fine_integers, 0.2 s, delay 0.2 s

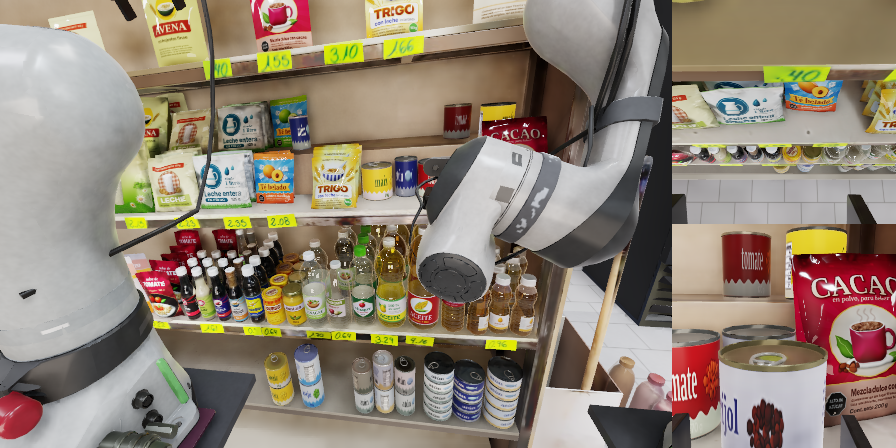R 435 -145 48, 97 -24 -1, -24 -97 1, 84. L 325 361 388, 46 -1 -89, 0 -100 1, 88. Camera -195 -13 242, 90 21 -38, 18 -98 -10
43477,-14519,4797,21018,-2467,20771,8418,32469,36146,38791,30429,10,7415,8830

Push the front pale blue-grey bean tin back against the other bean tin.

42089,-14320,3821,21185,-2790,20514,4452,32467,36140,38789,30429,11,7410,8840
